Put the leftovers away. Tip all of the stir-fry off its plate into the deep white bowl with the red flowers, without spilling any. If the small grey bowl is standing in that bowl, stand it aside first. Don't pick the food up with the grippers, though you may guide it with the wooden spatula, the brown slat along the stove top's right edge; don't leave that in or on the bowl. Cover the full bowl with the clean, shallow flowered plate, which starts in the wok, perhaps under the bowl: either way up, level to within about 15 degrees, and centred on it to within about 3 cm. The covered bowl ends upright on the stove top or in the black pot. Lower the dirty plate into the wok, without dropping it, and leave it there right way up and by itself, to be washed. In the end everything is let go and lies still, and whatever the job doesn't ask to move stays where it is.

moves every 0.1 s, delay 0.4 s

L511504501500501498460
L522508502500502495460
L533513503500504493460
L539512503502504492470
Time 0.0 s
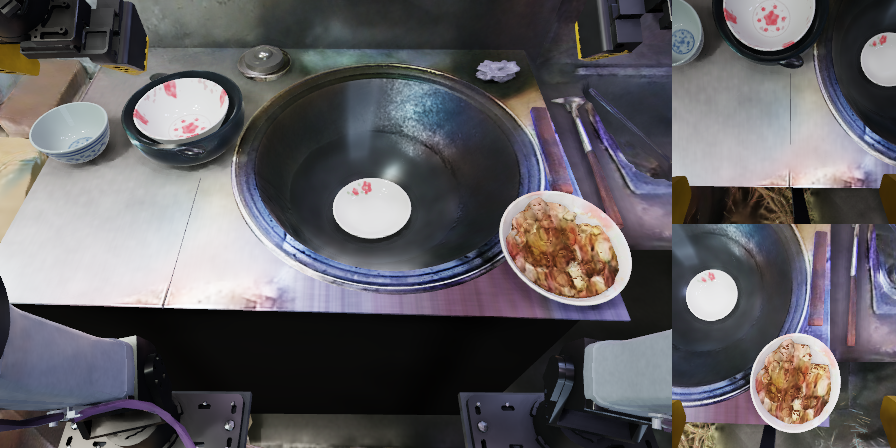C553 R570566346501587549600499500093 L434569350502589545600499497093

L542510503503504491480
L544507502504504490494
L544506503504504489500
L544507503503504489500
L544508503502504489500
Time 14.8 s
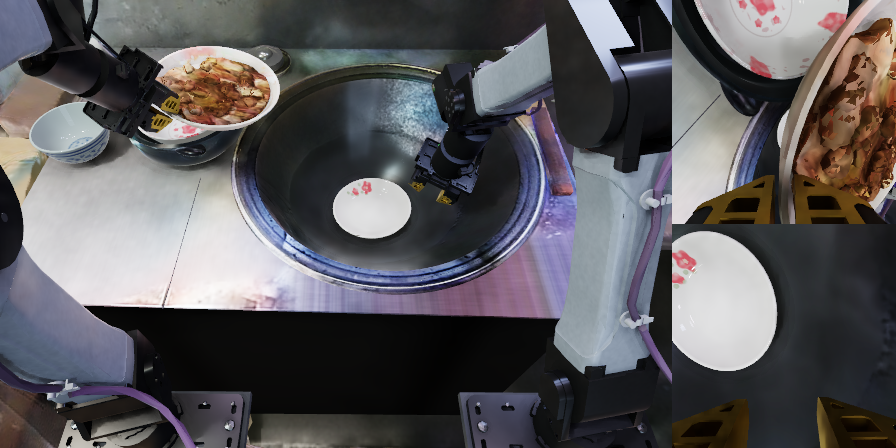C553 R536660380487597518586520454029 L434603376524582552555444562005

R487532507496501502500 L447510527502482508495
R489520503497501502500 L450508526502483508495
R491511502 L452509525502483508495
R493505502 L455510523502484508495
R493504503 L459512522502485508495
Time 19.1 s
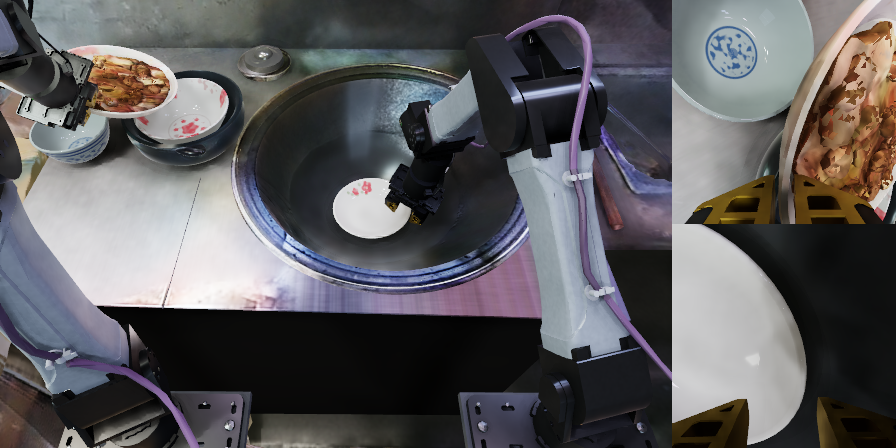C553 R530683385485598510583518448029 L403615388486583554536453581005

R498512503 L500485494503498519495
R499509503 L498483494502498518495
R499508504 L497482492502498517495
R499508503 L495481492502497517495
R499508503 L494480491503497516495
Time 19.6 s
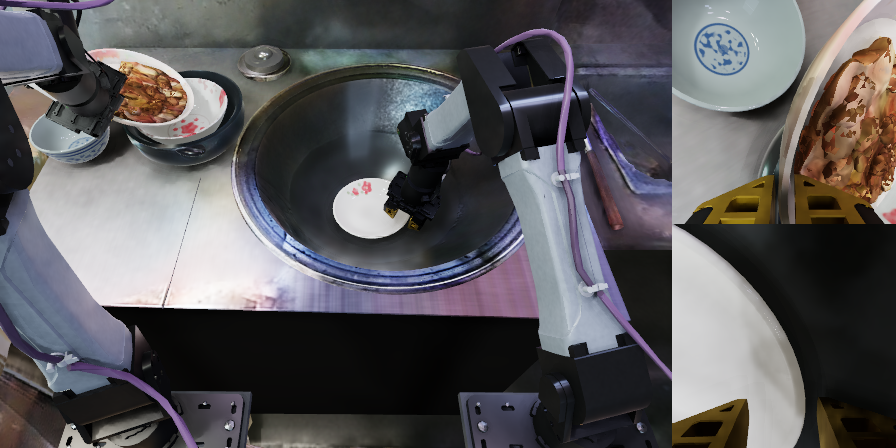C553 R530687385486599509583517447029 L407616390475578557546459578005

R498508503499499500470 L493479492503497516495
R499507501499500500470 L491478492503497516495
R499504500499500500489 L491476493503496516495
R501503499499500499491 L490476493504496516495
R503498498500500499491 L489475492504495516495
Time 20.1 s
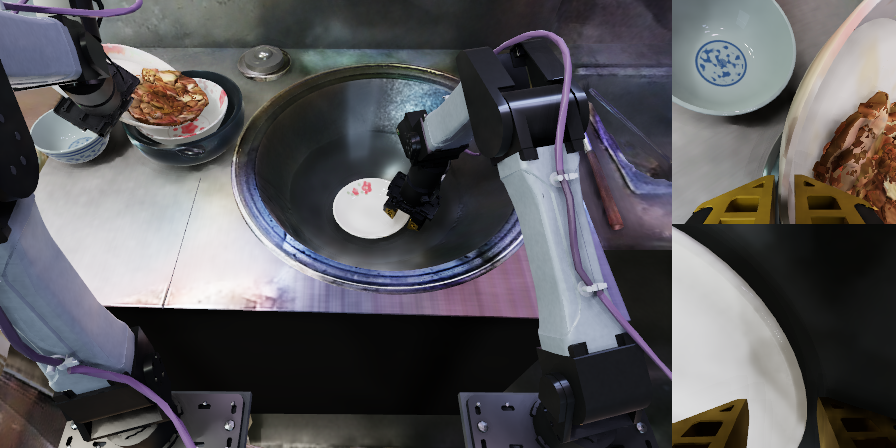C553 R530688386486599509583517447011 L408615390466575557553465577005

R504492497500500499491 L488475492504495516495
R505482496502501500491 L488473492505495517495
R504473495503500501491 L488473492505495518495
R503458495505500506491 L489471492505495519495
R502444499508499510491 L491470493505495520495
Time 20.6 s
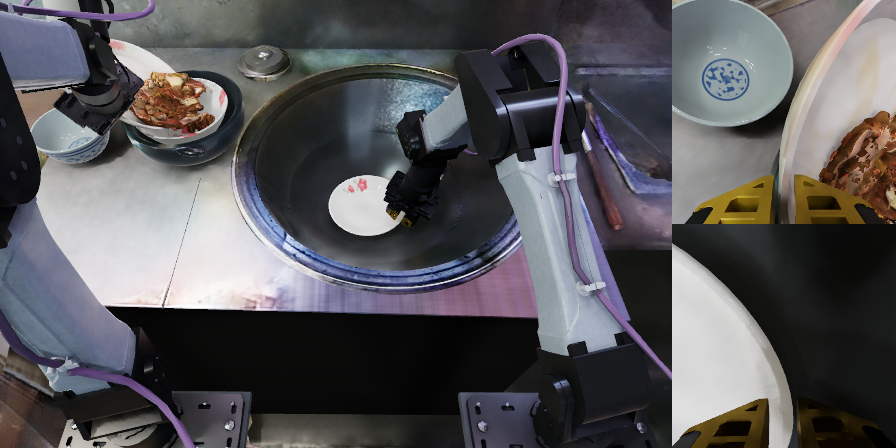C553 R529688387484598509583518448009 L407613390459571557558472576005

R501434504511499515492 L492469492505495521495
R499429510515498519493 L493469491505494522495
R495439514515497517494 L493472490505494519495
R494437515516497519495 L495472490505494520495
R491433517518496522495 L496472488504494521495
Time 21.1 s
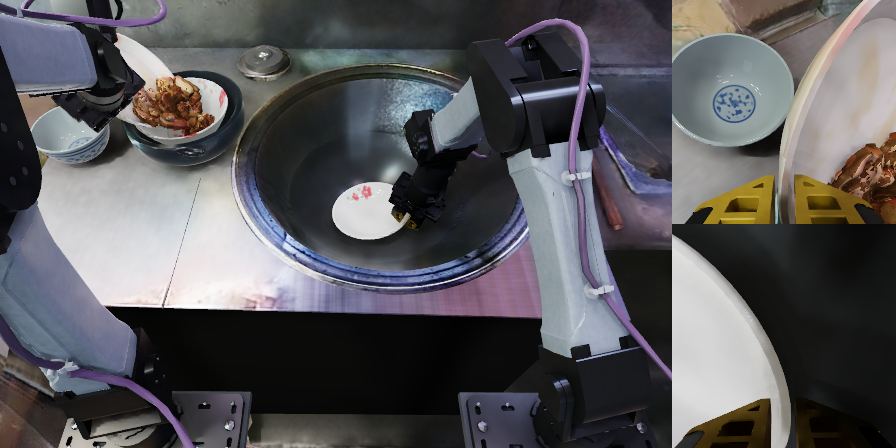C553 R531681382480598509582522447006 L406610390450564559562479575005

R490435517518496521500 L496473488504494519495
R492442520517497516496 L499471488504494521495
R493451520516498511496 L502469487505493524495
R492459516514498509496 L506466486505493527495
R493463513512498507496 L509464485505493529495
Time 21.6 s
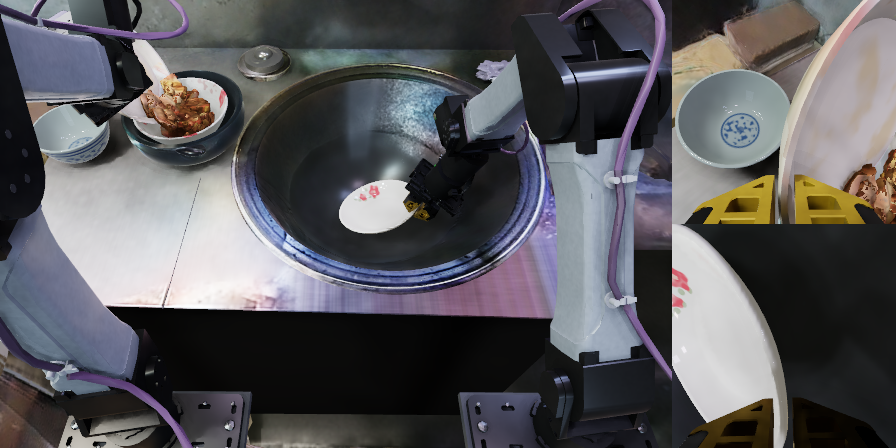C553 R533669379464592515576538447005 L407606391441553561566489574005

R493464516512498507496 L508465484504493526495
R494463518513498507496 L507466484503493523495
R494463518513498507496 L499470483502493512495
R494463518513498506496 L494475482500493503495
R494465518512498505496 L485477481499493492495
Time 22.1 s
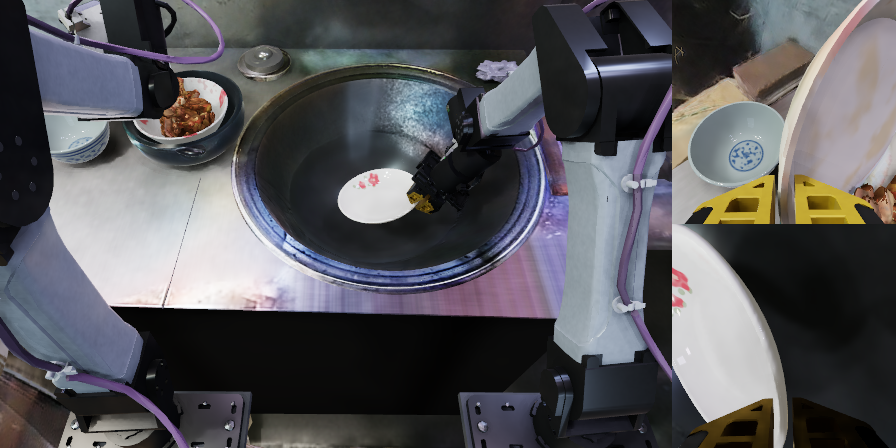C553 R533666380460590518574543449005 L412601392432534564570506571005

R495472516510498504496 L479476483498493484495
R496482510506499503496 L475478486499494478495
R498493504 L474483485499494474495
L479493484497496473495
L485500484495498475495
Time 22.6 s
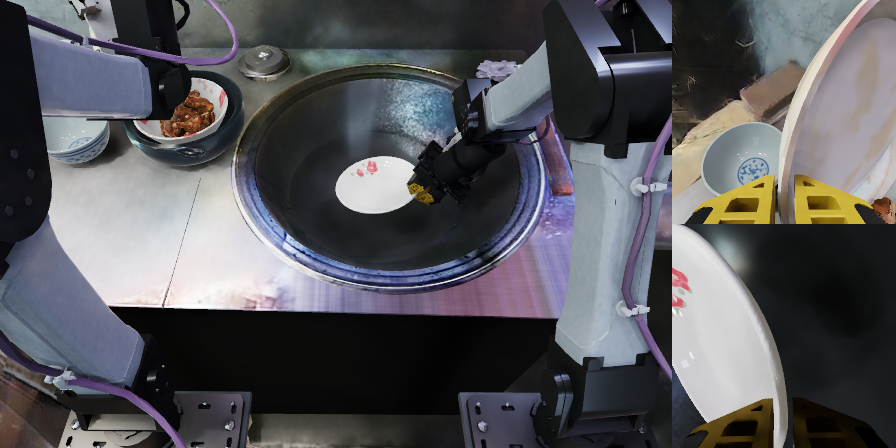C553 R532658384456586525573551454005 L412594392431533564570506572005

L491504484494499479495
L494504485495498484495
L496502487496498489495
L495500489497497492495
L494498491497497494495
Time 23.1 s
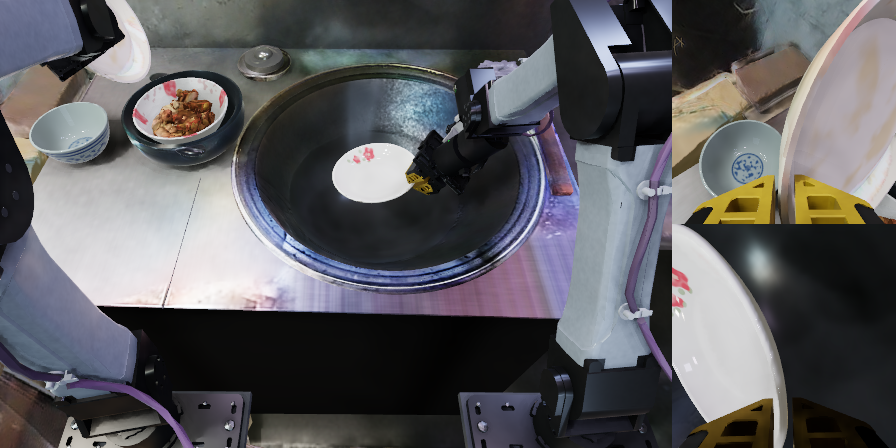C553 R531656385454585527572553456005 L401588392442552562565483574005

L492497492498496495495
L491497492498496495495
L493501492497496496495
L495504492496496498495
L497507492495496499495
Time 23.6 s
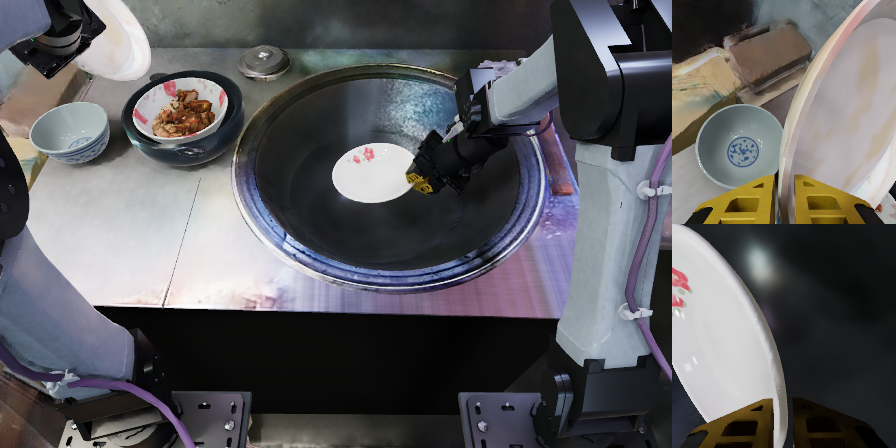C553 R531656385454585527572553456005 L400586391447558563563477574005

L498508493495497499495
L498507493495497499495
L498506494496497499495
L498505494497497500495
L497503495498497500495
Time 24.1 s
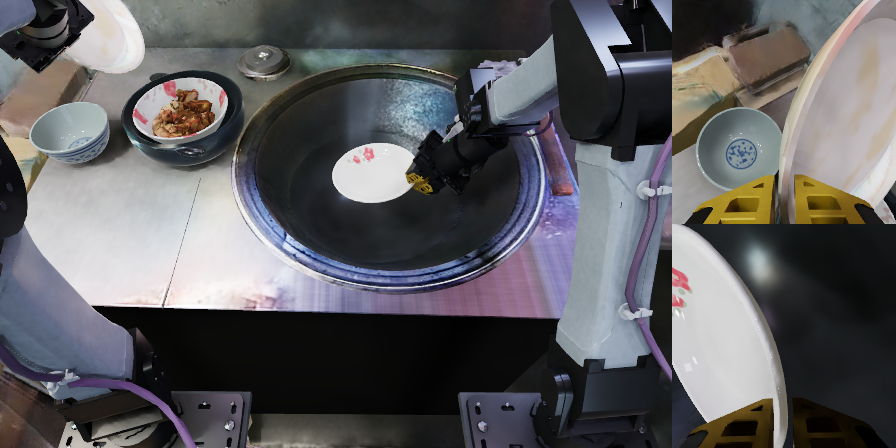C553 R531656385454585527572553456005 L398585391449558563562475574005

L497502496498497501495
L497500497
L497499498
L498498499
hold
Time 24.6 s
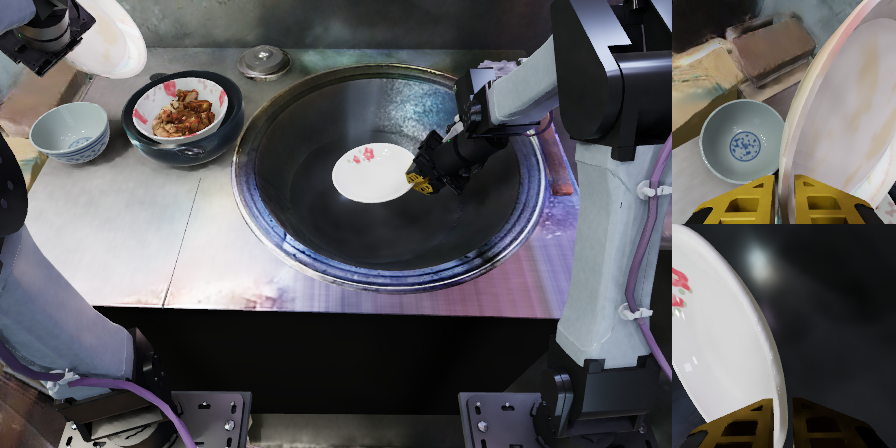C553 R531656385454585527572553456005 L399587389449561560560476576005

hold
hold
hold
hold
R493492501500501500496 L497507500500502492495
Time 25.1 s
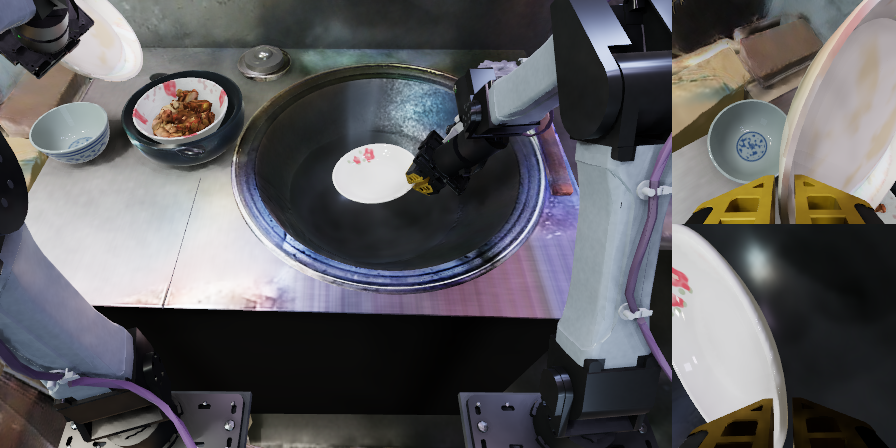C553 R531656385455585526572553455005 L398587389447561559559478577005

R485484501500502501496 L494514499500502484495
R476473502501503501496 L492518496499502476495
R469463504503503501496 L494521491498502472495
R463456505505502502496 L505517487497503469495
R463455506505502502496 L517512483497503468495
R466457506504503502496 L525507482498504467495
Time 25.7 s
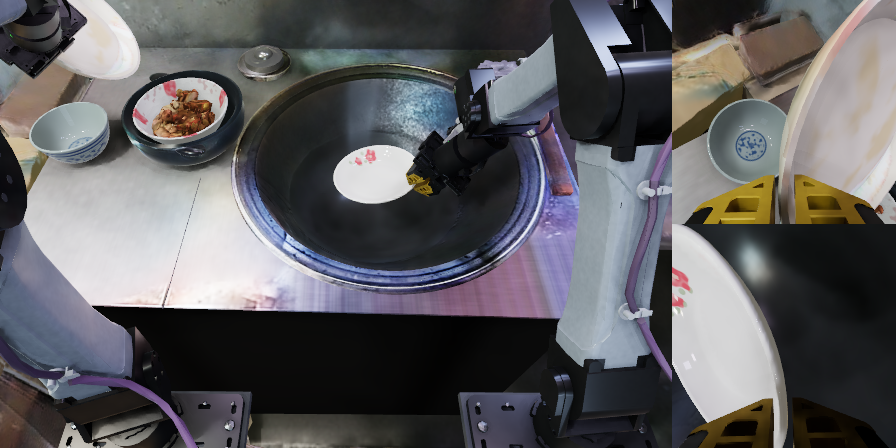C553 R529655384456586526571551451005 L393588388452567557554471579005

R468460506503504501496 L529505480499504466495
R469460505503504501496 L530504478499504465495
R468460504503504501496 L530503476499504465495
R468458504504504501496 L531500476500504465495
R468457505504504501496 L533499476502504465495
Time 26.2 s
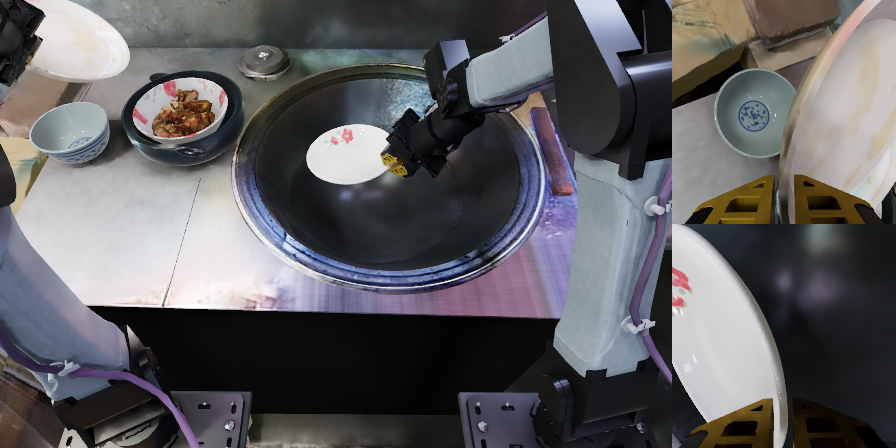C553 R516641385455584529569554452005 L392589382473579555539457581005

R468456506504504502496 L531498478502504468495
R468456506505504502496 L528497480503504471495
R467457506505504502496 L527494486503505478495
R466458506505504502496 L525494492504506484495
R462461507506504502496 L525494496504507488495
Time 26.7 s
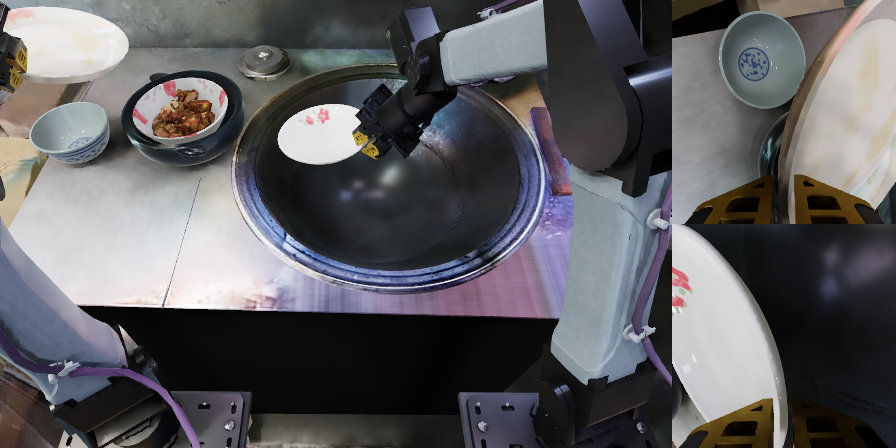C553 R504629386454583531567555450005 L394589374496584555520447583005

R460466508506504502496 L524494497503507489495
R458475507506504502496 L523494496503507490495
R456485508505505502496 L522494496503507490495
R455497509504505501496 L520494496503506491495
R455507510502505500496 L516494497503505493495
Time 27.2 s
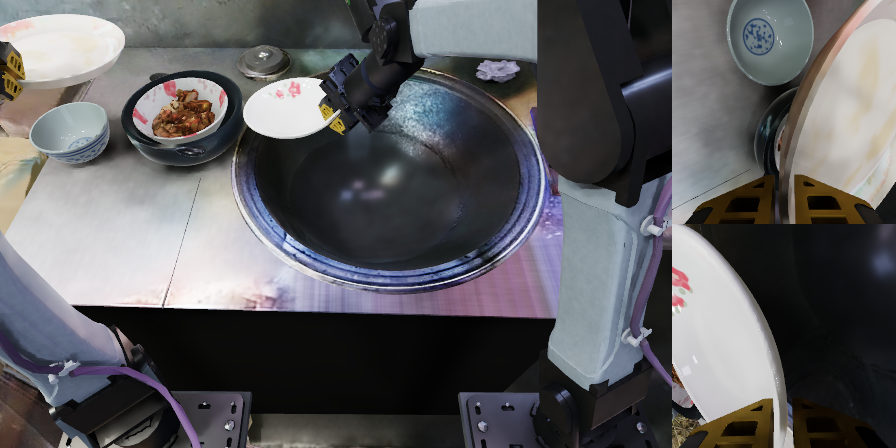C553 R491617386453581535564558450005 L395589372502583555515445582005

R455513510501505500496 L512494498503504495495
R456512509502506500496 L509494499503503497495
R455509509503506500496 L505496499502502499495
R455506510504506500496 L503499500
R466505511504505500496 L501502500
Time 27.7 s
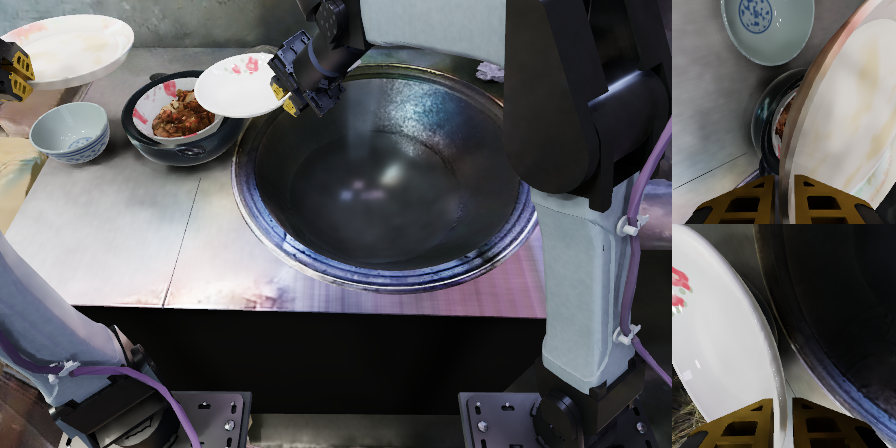C553 R474611387451579538561562450005 L399589371510583555513444582005

R471506510503505500496 L500504500
R476508510503505499496 L500504500
R476509511503505499496 L499504500
R477510508504503499496 L499504500
R479510506504502500496 L500504500
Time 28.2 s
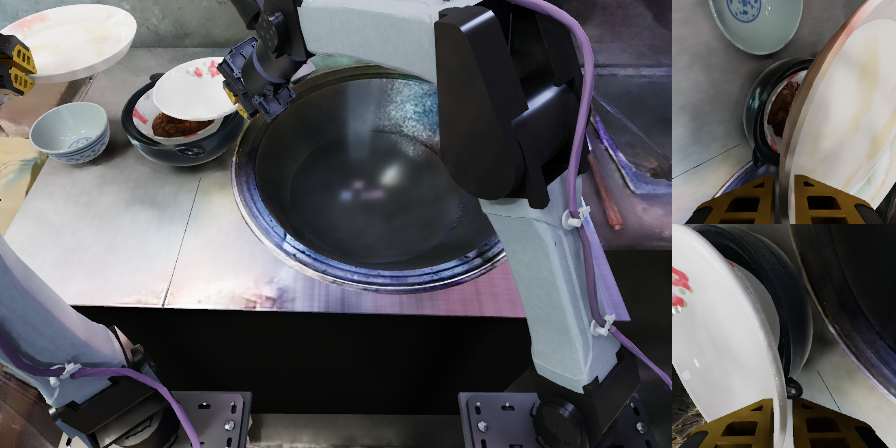C553 R459612387451578539558563448005 L401586371512581558514441580005

R481508506504502500496 L500504500
R482507509504502500496 L499504500
R482506510505502500496 L499504500
R483506509505502500496 L499504500
R483507507505502500496 L500504500
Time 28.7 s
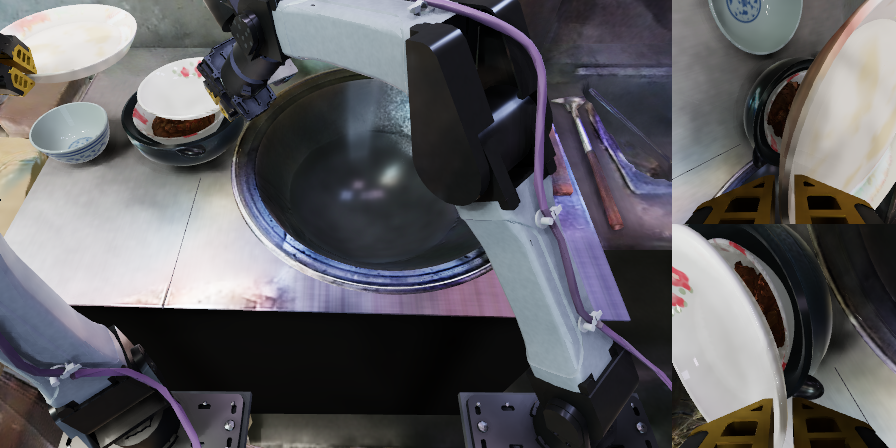C553 R452612387451578539557563447005 L401586371512581558514441580005

R484508507504502500496 L500503500
R486508507504501499496 L499502500
R489508507504501499496
R492508507504502499496
R492508507505502499496
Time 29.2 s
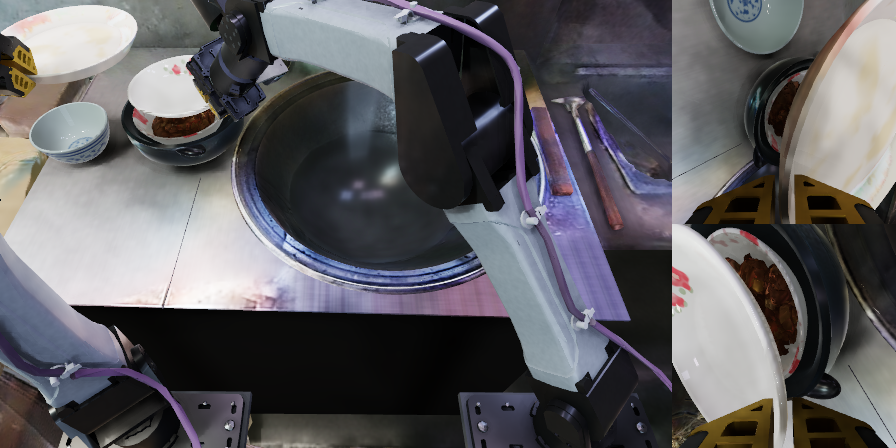C553 R448612388450577540556564447005 L401587371513581557514442580005

R492507507505502499496
R492507507505501499496
R492506506504501500496
R493502506504501501496
R494496507504501502496
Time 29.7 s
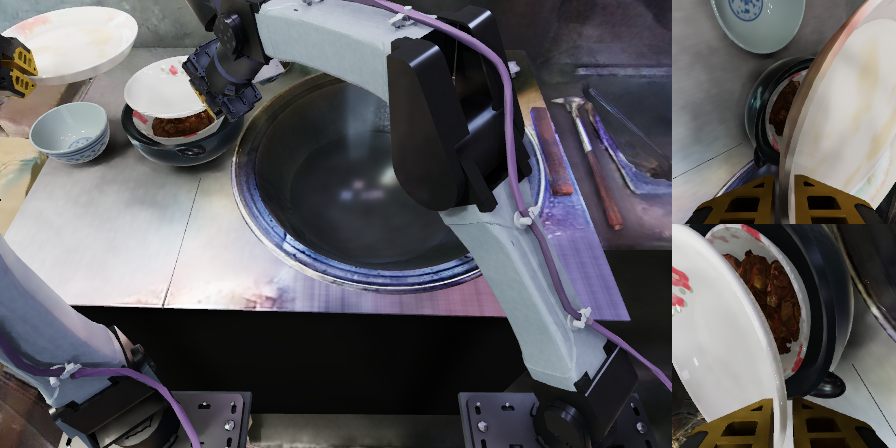C553 R448613388452578541557563447005 L401587371513581557514442580005

R495491507504500503496
R497492506503500503496
R498495503
hold
hold
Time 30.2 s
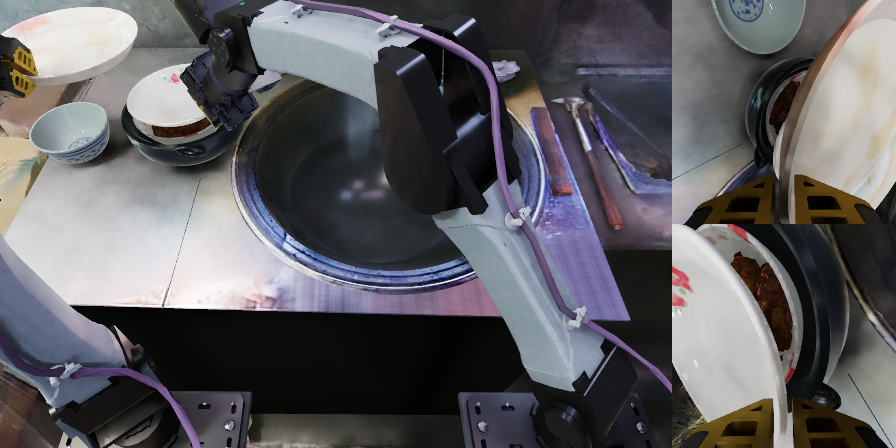C553 R446615389453577543557564448005 L401587371512581557514442580005

R502501499
R502501499
R502501499
R502501499
R502501499
R501501499
R501501499
R501501498
R498507502
R496513505499500499496
R493519509
R491523512
R491522510
R492518508
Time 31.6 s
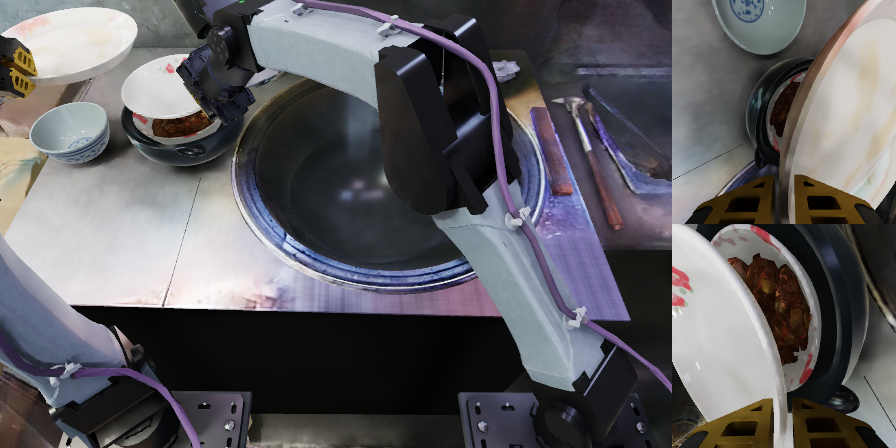C553 R445614390452576544556565449005 L401587371512581557514442580005

R493512507
R494509506
R496507504
R498507502
R499506501
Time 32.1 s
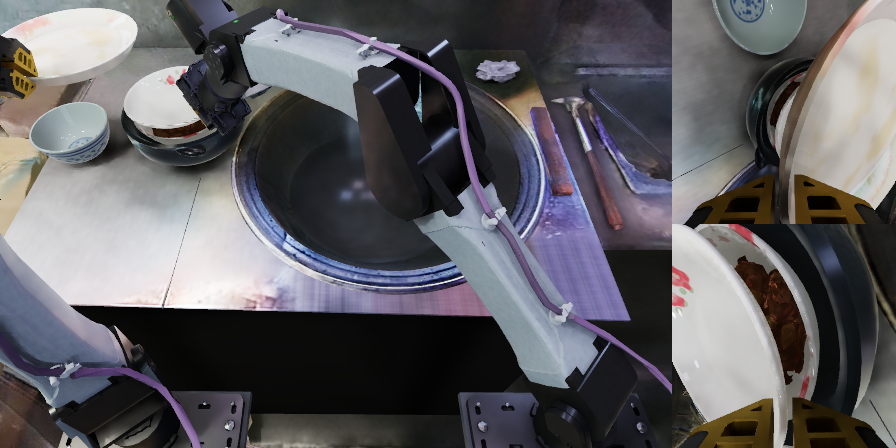C553 R442622394452576544556565449005 L401587371512581557514442580005

R500505500
R502503498498499498514
R504501496498499498512
R510497491497499497509
R517499484495500495500
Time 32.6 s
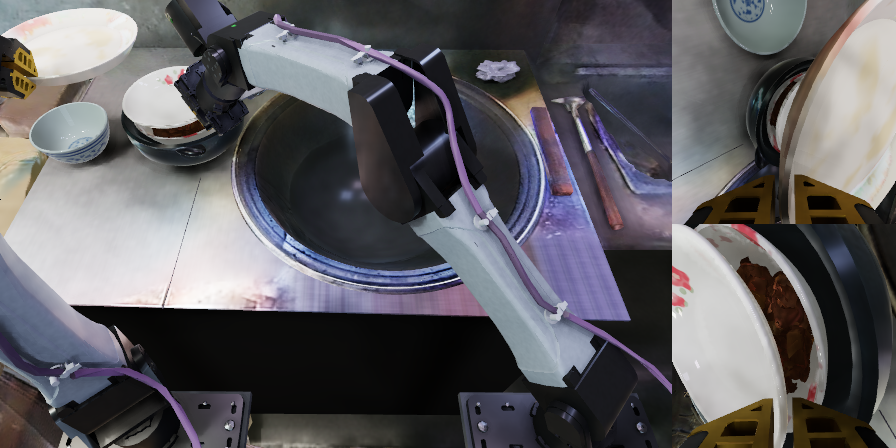C553 R441622394452576544556566449005 L401587371512581557514442580005

R523489478494500494500
R527473475494500494500
R527454475495500495500
R529448473493500493500
R524461478493500493500
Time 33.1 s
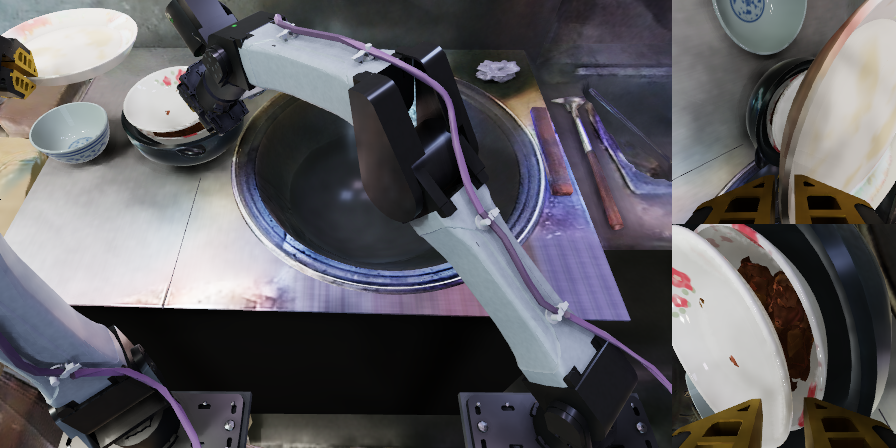C553 R443621393452576544556565448016 L401587371512581557514442580005

R519474485494500494500
R518493485494500494500
R518506485492500492500
R518510485492500492500
R517509486493500493500
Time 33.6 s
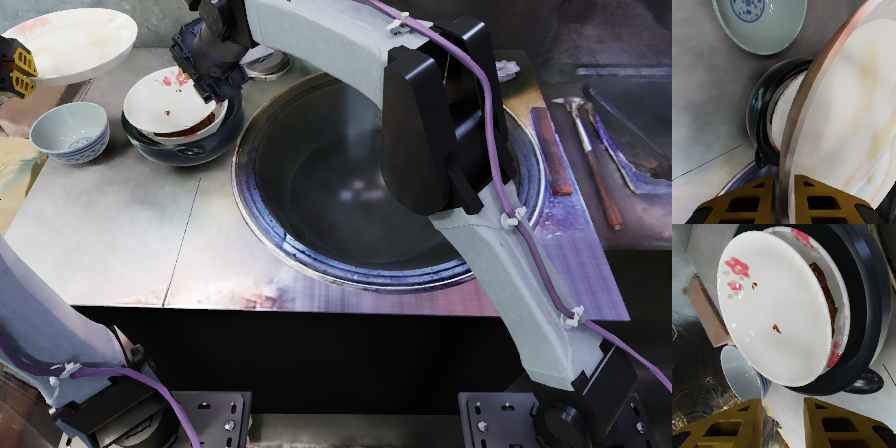C553 R445601391449573546554569451016 L401587371512581557514442580005

R516507487493500493500
R516507487493500493500
R515506488494500494500
R512503491495500495500
R510502493497500497500
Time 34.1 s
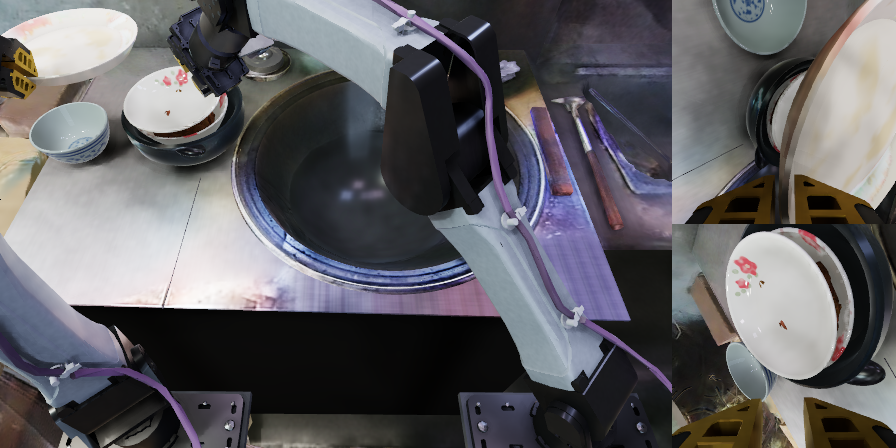C553 R445602390450574545555567450016 L401587371512581557514442580005

R506504496498500497500
R503505498
R500504500
R499503501
R498502501
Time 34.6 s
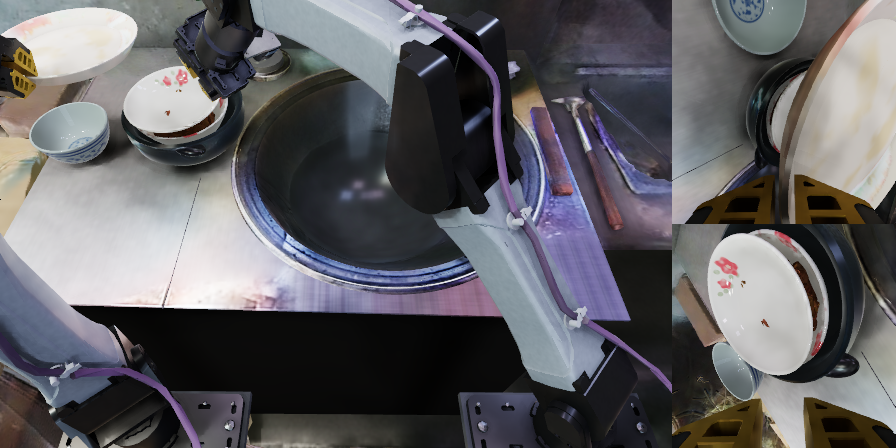C553 R449602387454578542557562447016 L401587371512581557514442580005

R498502502
R498501502
R498501502
R498501502
R498501502
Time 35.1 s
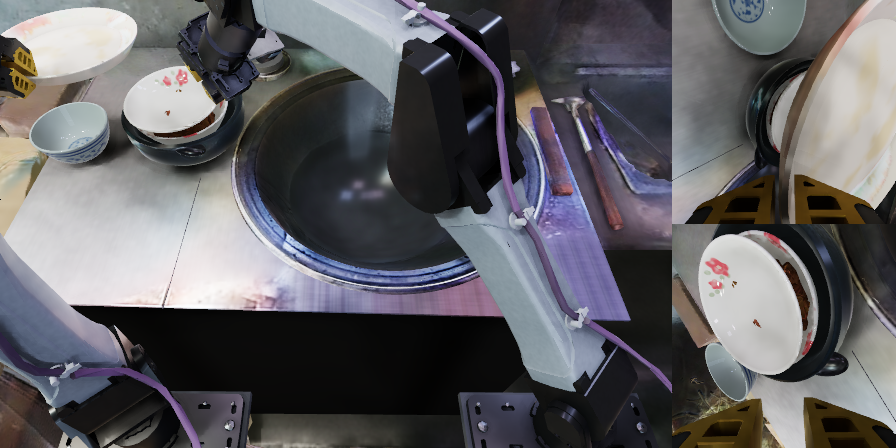C553 R450602387455579541558561447016 L401587371512581557514442580005

R498502501
R498503501
R498504501
R498504501
R499504501
R499505501
R499505501
R512504495499502499500 L509503502500501500495
R526503489498504498500 L517506504
R531500486498505498500 L517508503
R535479487501506501500 L529512503500502501495
R536463490505507504500 L536514501499502501495
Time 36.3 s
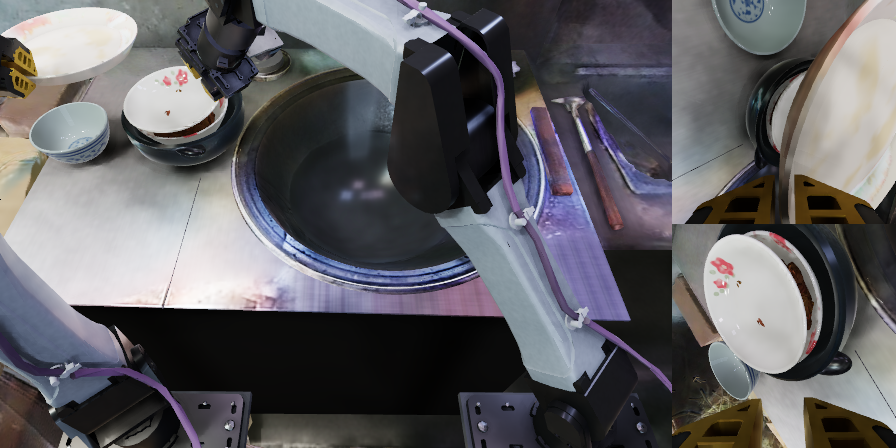C553 R451605386456580540559560446016 L401587371512581557514442580005

R539464487504508503500 L541512501500503502495
R542471486503509501500 L543508502502503502495
R543479485501509500500 L541506502503502502495
R545485483500509499500 L538507502503501503495
R546486483500510498500 L538508502503501503495
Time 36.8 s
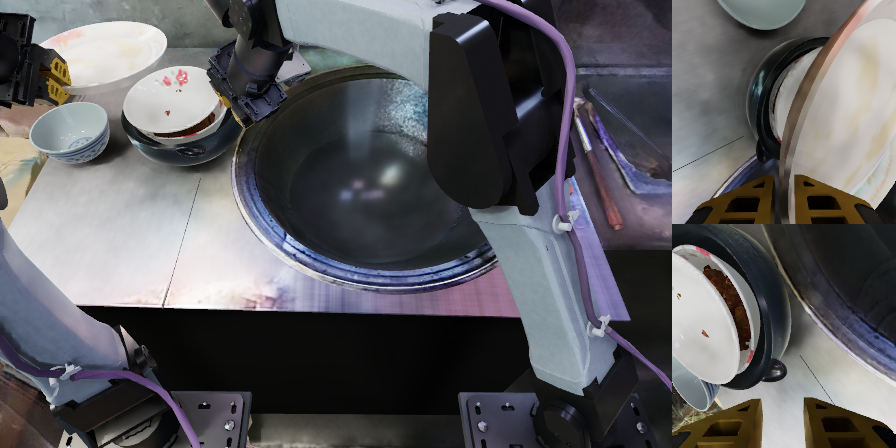C553 R464606379461584537560554441016 L414594374517584552519446582005

R546484482500510499500 L538509503502500503495
R546484482500510499500 L537509503502500503495
R547486480500510498500 L536509503503500503495
R548488479499510497500 L535510503503500503495
R548491477498509496500 L534509503503500503495
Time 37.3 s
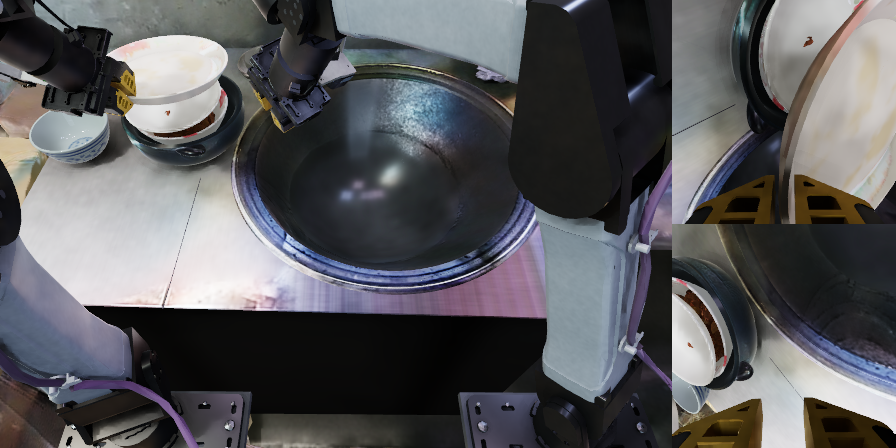C553 R478605373466587537558550435016 L430599375520585549525447581005

R550493475497509496500 L535509504504500503495
R552496473496509495500 L535510505504500502495
R553498471495509495500 L534513504503499502495
R552498470495509494500 L534515505502499503495
R552499468494508494500 L534519506501499503495
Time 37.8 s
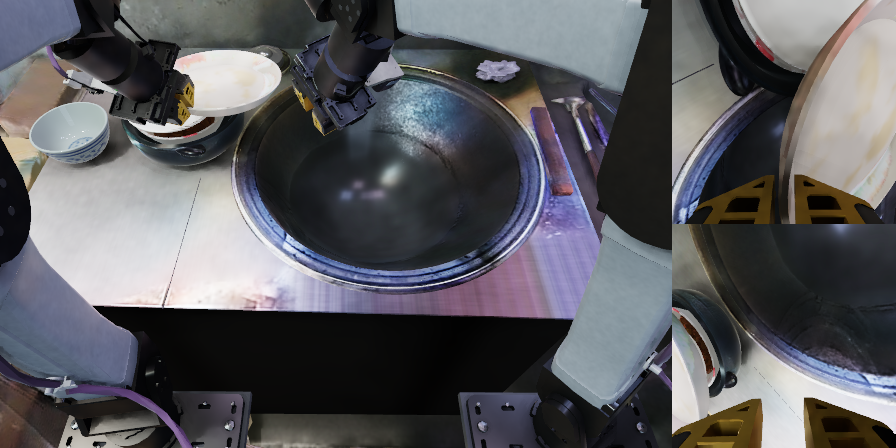C553 R492601367470587539553549431016 L447605377522586546531449580005

R551500467494507494500 L533523507501499503495
R545501471494506494500 L531530507500500503495
R538501473495505494500 L529534507500500503495
R530502476495504495500 L526534508501500504495
R523504478496502496500 L523537507502500504495
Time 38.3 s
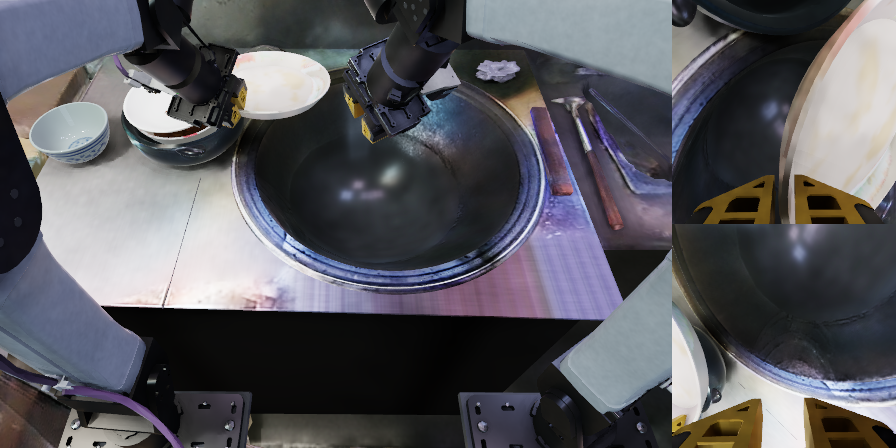C553 R509600361476589539547546424016 L465608378525585546537448577005

R518504482496502496500 L520540506502500504495
R514503484497501496500 L518541506502500504495
R512503485497501497500 L517543506502500504495
R512503485497501497500 L517543506503500504495
R512503485497501497500 L517542505503501503495
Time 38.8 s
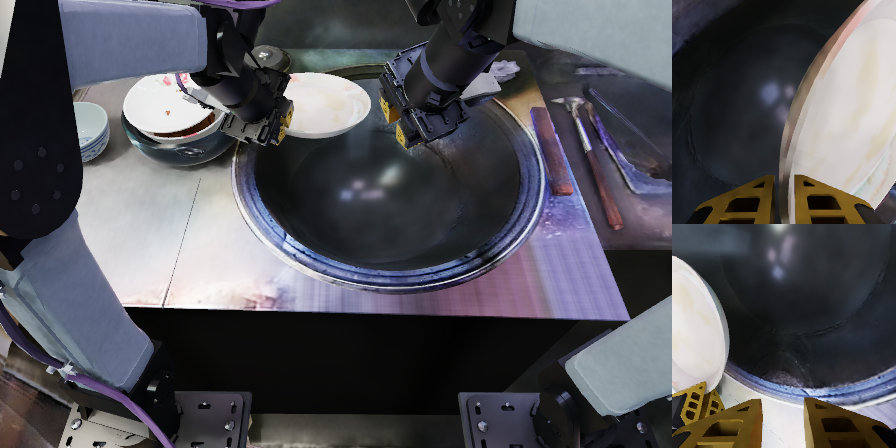C553 R517599358479590538544543421016 L479621380527587541543451575005

R510502487497501497500 L517543505503501503495
R507501492498501498500 L517543505503501503495
R504501496 L517543504503501504495
R503502498 L516543503503501504495
L516543503503501504495
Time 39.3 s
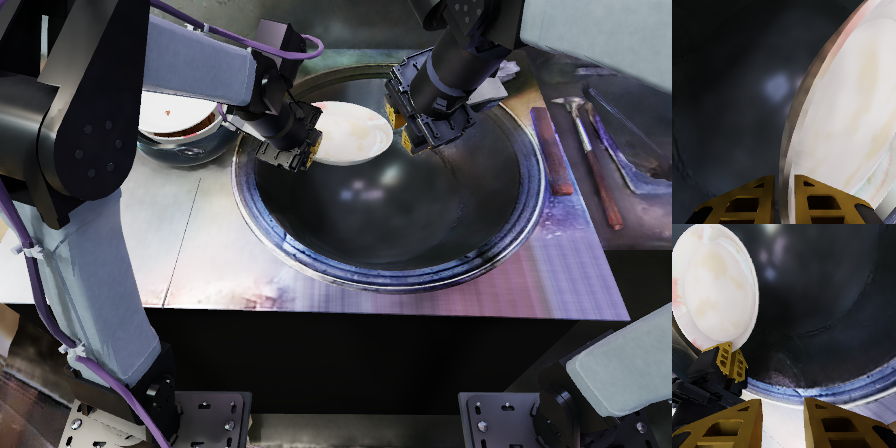C553 R519599355481591536545541420016 L489637381528588538548452573005

L516541504503501504495
L513541505502500504495
L512540507502500504495
L511536511503500504495
L507536511502499504495
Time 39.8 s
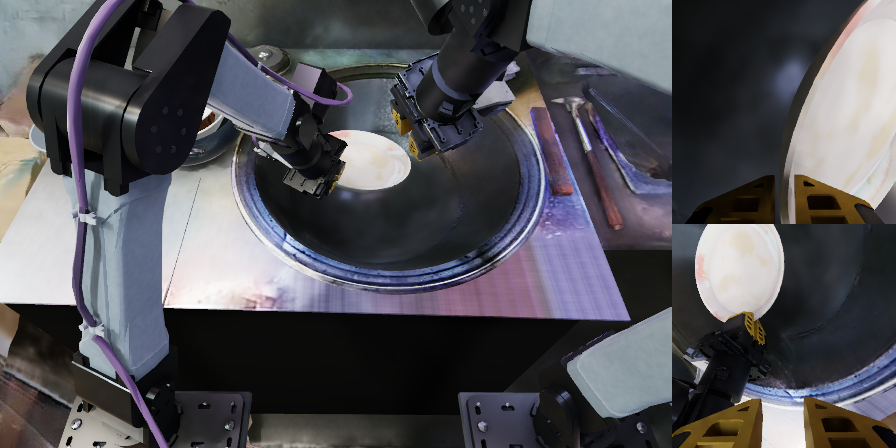C553 R520600354482592535545539420016 L496653380528589534554455572005

L503538509501498505495
L499529506501498505495
L497523504501498505495
L496516502501498504495
L497514504502498504495
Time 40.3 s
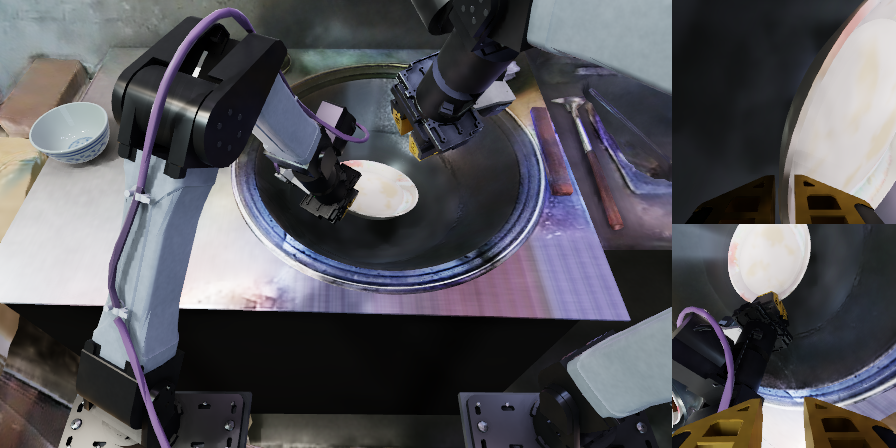C553 R520600354482592535545539420016 L501671381527592529557461572005

L496515503501498504495
L496513501501498504495
L495511500501498504495
L495507499501498504495
L495505500502498504495
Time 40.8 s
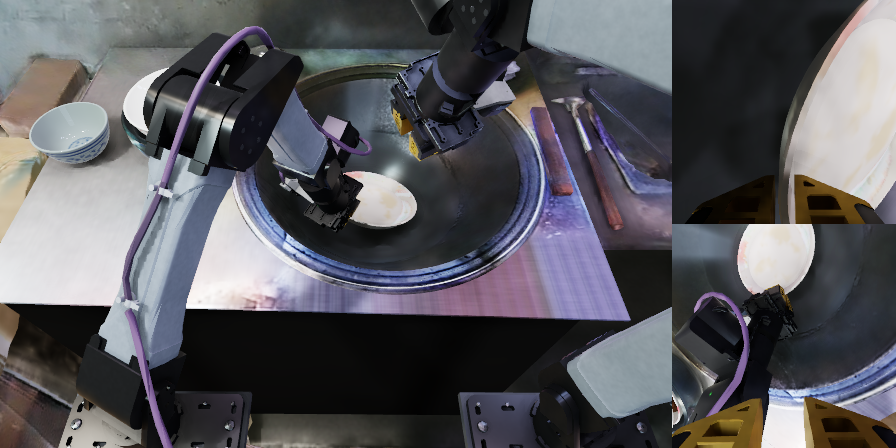C553 R520600354482592535545539420016 L501677381526593527558463572005

L495502500502498504514
L494501499502498504507
L492490496503497503511
L490480491503497503500
L488466488503497503507
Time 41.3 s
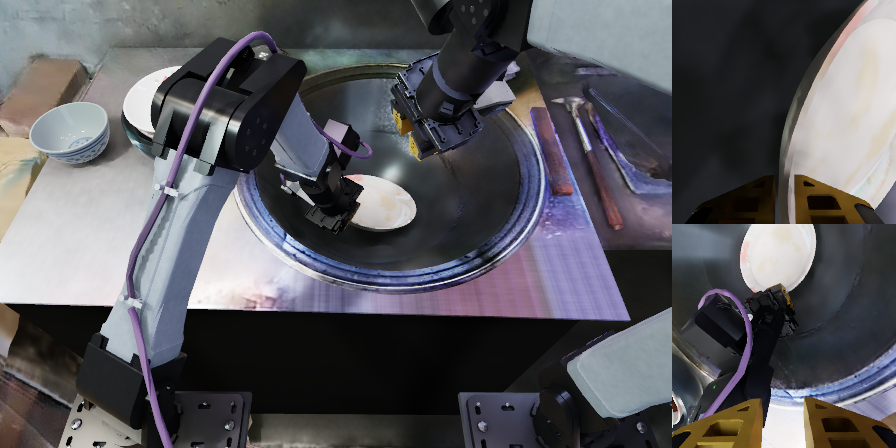C553 R520600354482592535545539420016 L501678382526593528558462572011

L486455485502498503500
L486457486501498504500
L483463479497497506500
L479474471491497509500
L476478465488497510500
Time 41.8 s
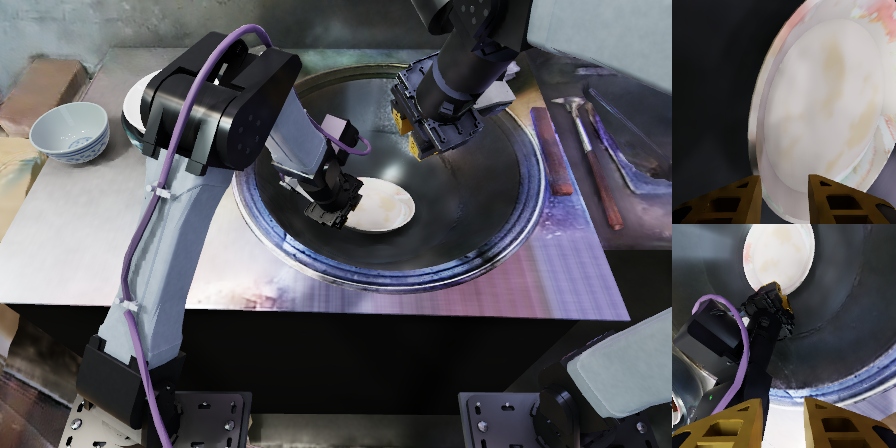C553 R520600354482592535545539420016 L502669383528590533556456570021

L476475467488497510500
L479471471490497509500
L481471475491497509500
L483476479492497508500
L484482480493497508500
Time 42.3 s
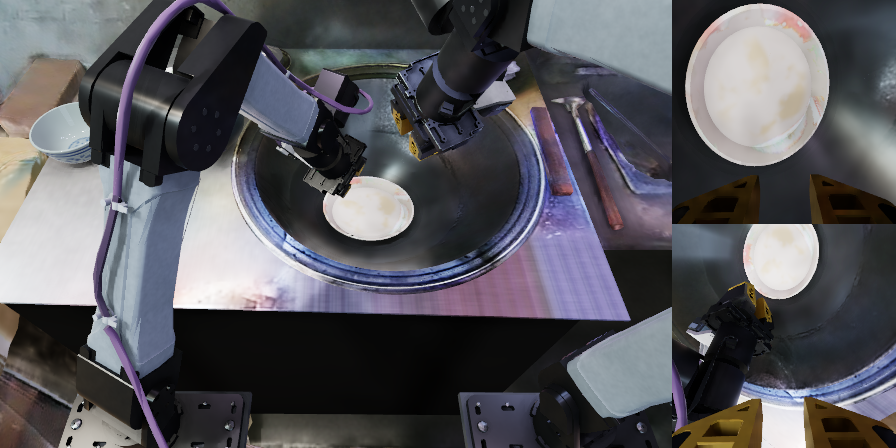C553 R520600354482592535545539420016 L503651384530588537555452568021

L484488480493497508500
L484491481494497508500
L485492483495497507500
L486492484495497507500
L486492485496497507500
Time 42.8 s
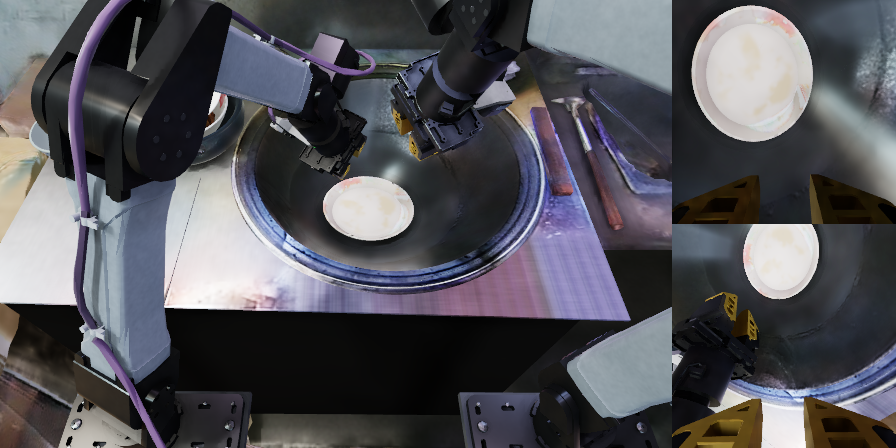C553 R520600354482592535545539420016 L502638383530589536556453569021

L486493486496497506500
L486493485496497506500
L486493486496497506500
L487496486496497506500
L486498486496497507500
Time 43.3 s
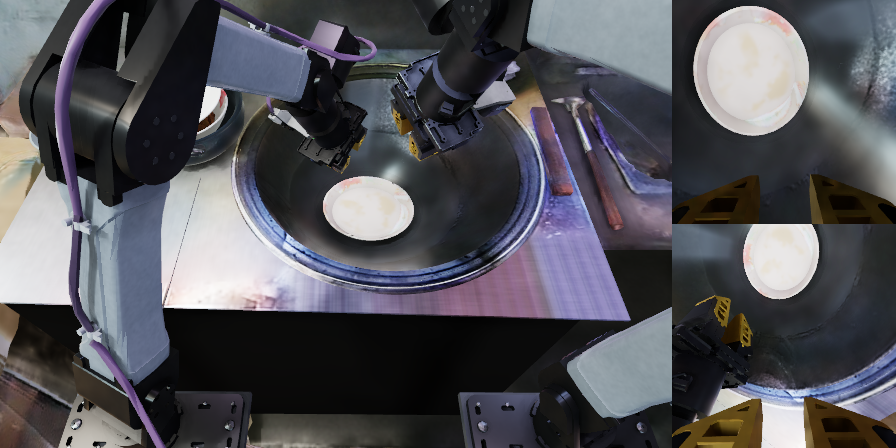C553 R520600354482592535545539420016 L502635383530588536556453569021

L486501485495497507500
L486502485495497507500
L486502485495497507500
L486503485495497507500
L487503486496498506500
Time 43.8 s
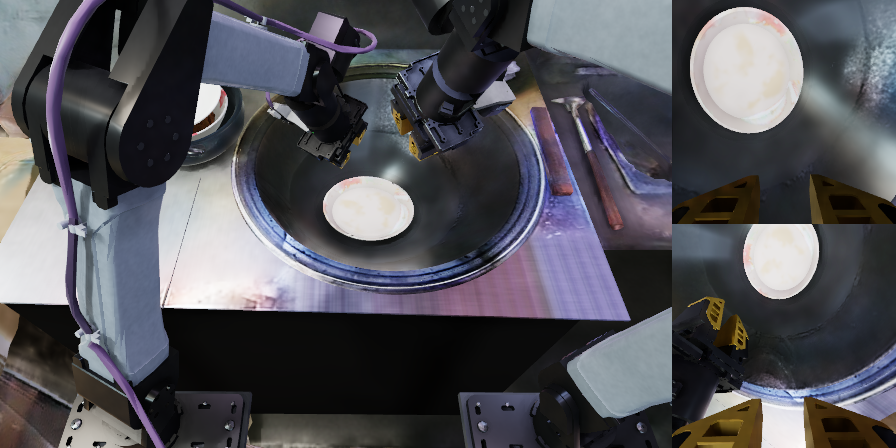C553 R520600354482592535545539420016 L502633384530588536555453569021

L489503488497498505500
L492506490497499504500
L494509491497500503500
L496510493497500502500
L498508495
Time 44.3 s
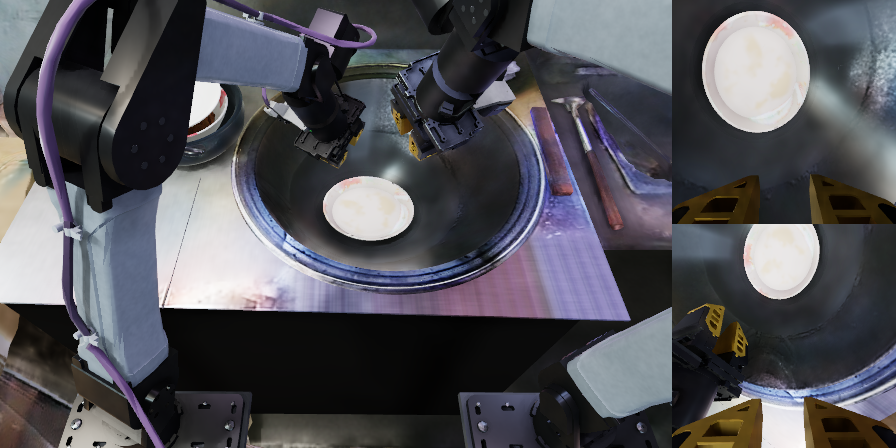C553 R520600354482592535545539420016 L500631382526590536556456570021

L500504499
L501502500
hold
hold
hold
